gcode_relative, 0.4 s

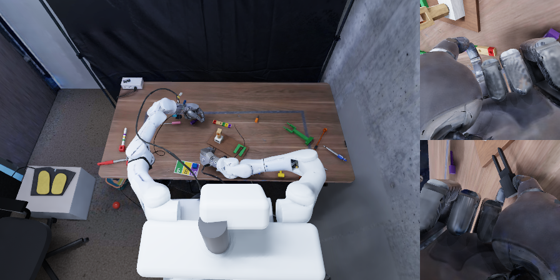R 437 64 34, 64 -27 -72, -43 -90 -5, 17, tips -48 -153 236, -46 -178 237, -25 -147 137, -3 -149 133, 15 -155 126. L 626 101 120, -54 -51 -67, 80 -6 -59, 0, tips -61 164 219, -65 169 222, -35 153 129, -16 156 127, 5 164 120. Camera -160 41 1321, 48 2 -88, -1 -100 -2

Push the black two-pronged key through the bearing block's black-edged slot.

T1 G91 G1 X-0.2 Y0.3 Z0.0 A0.0 B0.0 C0.0 S0.0
T2 G91 G1 X9.5 Y-49.2 Z-25.1 A6.8 B0.5 C-1.7 S0.0
